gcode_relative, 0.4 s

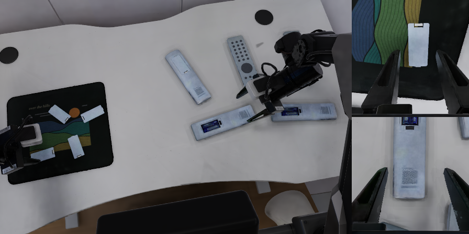R 344 -227 54, -13 64 -76, 98 20 0, 66. L 311 333 44, 6 -34 -94, -99 -16 -1, 41. Camera 102 -1 778, 32 -5 -95, -15 -99 0

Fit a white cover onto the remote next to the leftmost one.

T1 G91 G1 X-4.6 Y-7.6 Z0.2 A0.1 B0.0 C0.6 S66.4
T2 G91 G1 X0.0 Y0.0 Z0.0 A0.0 B0.0 C0.0 S41.3
